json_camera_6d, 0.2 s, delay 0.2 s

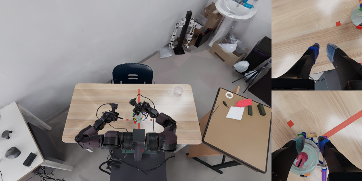R -4 164 1317, -38 20 90, 56 -72 40, 24. L -164 198 1224, 12 12 99, 96 25 -14, 13. Camera 1337, 0 -51 -86
{"right": {"position": [-0.004, 0.164, 1.317], "rotation": [-0.731, -0.663, -0.162, 0.565, -0.721, 0.402], "gripper": 0.024}, "left": {"position": [-0.164, 0.198, 1.224], "rotation": [0.266, -0.960, 0.089, 0.957, 0.252, -0.144], "gripper": 0.013}}

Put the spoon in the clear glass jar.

{"right": {"position": [-0.005, 0.164, 1.317], "rotation": [-0.731, -0.662, -0.164, 0.564, -0.722, 0.402], "gripper": 0.035}, "left": {"position": [-0.165, 0.198, 1.224], "rotation": [0.265, -0.960, 0.088, 0.957, 0.251, -0.143], "gripper": 0.013}}
